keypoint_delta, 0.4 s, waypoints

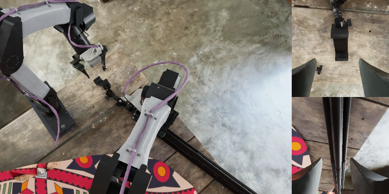R 65 784 153, 0 100 -3, 60 2 80, 44. L -183 782 367, 45 69 -57, -75 -5 -66, 69. Camera 893, 0 95 32, 100 0 0

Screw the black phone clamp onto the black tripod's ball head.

R500490500499501499505500506 L500500499497500498504500505
